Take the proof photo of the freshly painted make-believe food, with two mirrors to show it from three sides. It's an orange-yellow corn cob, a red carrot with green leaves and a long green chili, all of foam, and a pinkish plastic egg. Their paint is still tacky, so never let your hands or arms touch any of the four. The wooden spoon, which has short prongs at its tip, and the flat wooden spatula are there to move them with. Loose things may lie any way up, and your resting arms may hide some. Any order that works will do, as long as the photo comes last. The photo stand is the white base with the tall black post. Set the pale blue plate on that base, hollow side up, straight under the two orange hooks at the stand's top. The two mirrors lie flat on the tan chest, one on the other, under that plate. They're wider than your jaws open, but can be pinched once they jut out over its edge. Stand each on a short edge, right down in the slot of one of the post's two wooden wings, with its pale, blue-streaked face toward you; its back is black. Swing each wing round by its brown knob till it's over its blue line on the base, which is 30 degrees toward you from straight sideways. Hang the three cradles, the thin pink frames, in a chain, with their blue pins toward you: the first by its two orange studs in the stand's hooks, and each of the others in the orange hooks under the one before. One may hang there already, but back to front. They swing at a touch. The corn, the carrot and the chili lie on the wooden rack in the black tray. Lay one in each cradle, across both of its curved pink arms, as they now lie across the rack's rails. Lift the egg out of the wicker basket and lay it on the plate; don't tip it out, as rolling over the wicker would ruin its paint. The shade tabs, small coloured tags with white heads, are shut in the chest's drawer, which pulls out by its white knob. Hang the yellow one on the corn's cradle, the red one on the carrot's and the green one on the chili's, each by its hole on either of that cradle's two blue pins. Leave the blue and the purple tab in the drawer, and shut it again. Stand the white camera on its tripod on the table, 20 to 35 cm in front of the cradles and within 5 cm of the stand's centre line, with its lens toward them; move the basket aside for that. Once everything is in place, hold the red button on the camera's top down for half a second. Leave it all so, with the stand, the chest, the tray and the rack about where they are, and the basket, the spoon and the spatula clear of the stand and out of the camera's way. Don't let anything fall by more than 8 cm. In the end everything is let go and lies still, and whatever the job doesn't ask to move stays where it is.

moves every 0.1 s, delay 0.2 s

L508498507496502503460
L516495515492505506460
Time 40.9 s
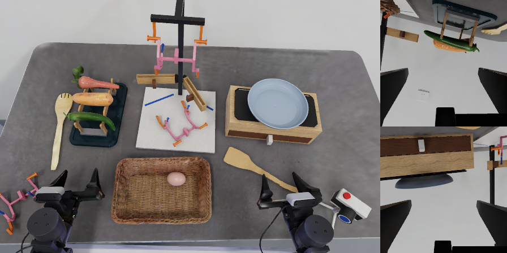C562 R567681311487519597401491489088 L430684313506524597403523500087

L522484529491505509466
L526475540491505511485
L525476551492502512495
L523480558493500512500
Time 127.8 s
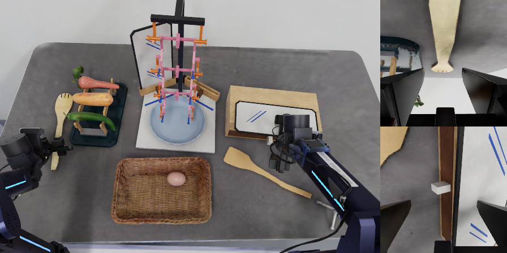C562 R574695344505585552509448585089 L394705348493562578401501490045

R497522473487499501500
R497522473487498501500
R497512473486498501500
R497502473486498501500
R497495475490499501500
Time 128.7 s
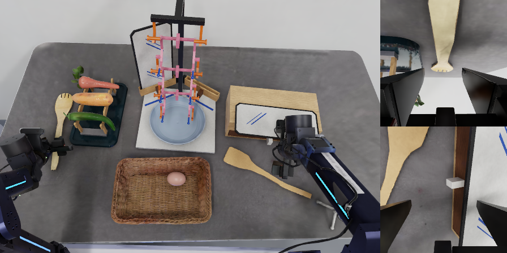C562 R574692336505587548508452587088 L394705348493562578400501490045

R501486523542501497500
R501482524543501496500
R500480523543500496500
R500480522538500496460
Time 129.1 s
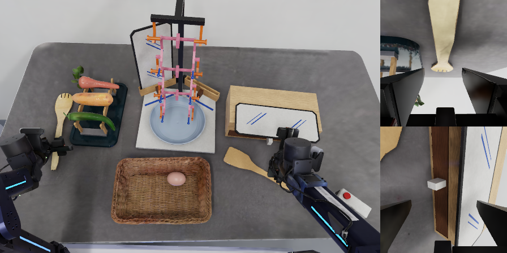C562 R574693341510558581506418558088 L394705348493562578400501490045

R500477521534499497460
R500478520528499497465
R500482517524499497484
R499486509515499498494
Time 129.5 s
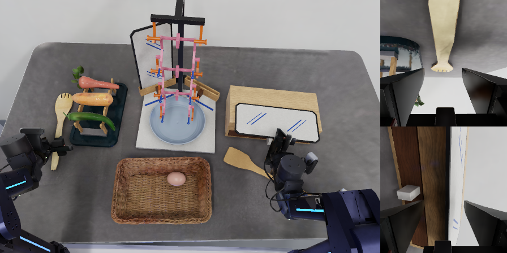C562 R575691349512524596503403523044 L394705348493562578400501490045

R499487503509499499500
R499491500504499499500
R499497499
R498498499501499499462
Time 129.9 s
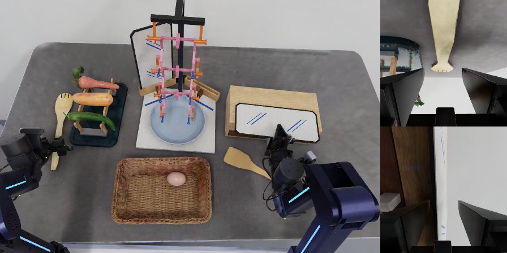C562 R575688351513511599502401511038 L394705348493562578400501490045

R498497499501499499462
R498498499500499499477
R498498499
hold
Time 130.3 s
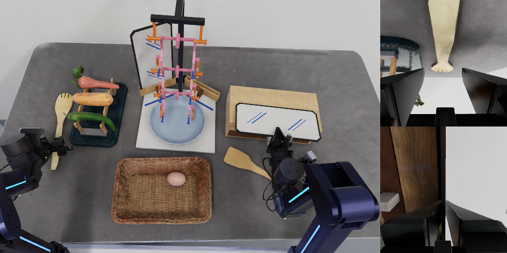C562 R575687351513510599501401510004 L394705348493562578400501490045

hold
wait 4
R500490500
R500480499
R499469492
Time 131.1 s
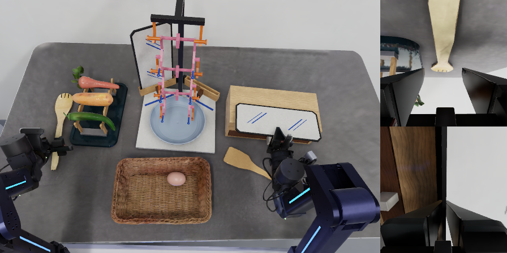C562 R575687351512512599501401512004 L394705348493562578400501490045

R499465486
R498462479
R499461476500500499497
R486461494501491488497
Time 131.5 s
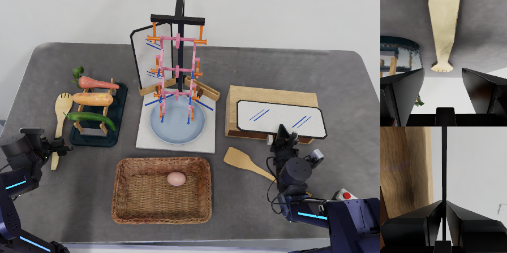C562 R574675347511510599501401510004 L394705348493562578400501490045

R473464515501482477497
R458466532505472466497
R454466538509468461497
R454469537514467459497
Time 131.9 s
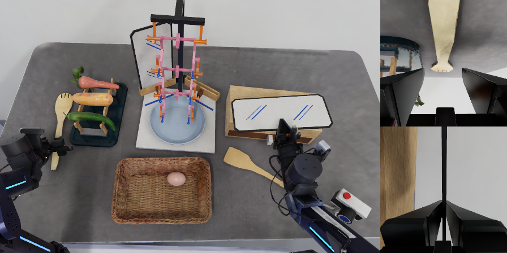C562 R565661349493509599476403507004 L394705348493562578400501490045

R456469534519467459497
R460474528524468461497
R463476524528469463497
R468479519532470465497
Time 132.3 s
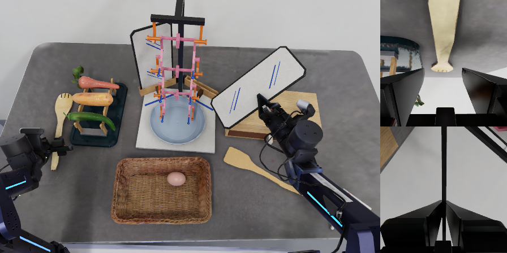C562 R549653362455506589436428473004 L394705348493562578400501490045

R471479516535470467497
R474484515535472472497
R476489513533475476497
R478496517522484485497
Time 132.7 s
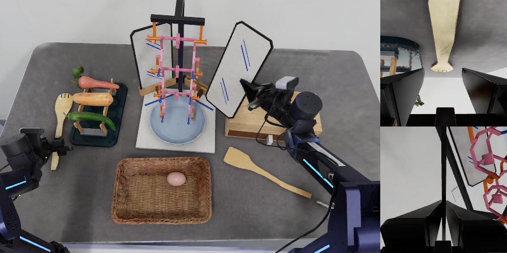C562 R539648369428501570434468432004 L394705348493562578400501490045

R479498522513491492497
R479501526506497497497
R479502526503499499497
R482501526
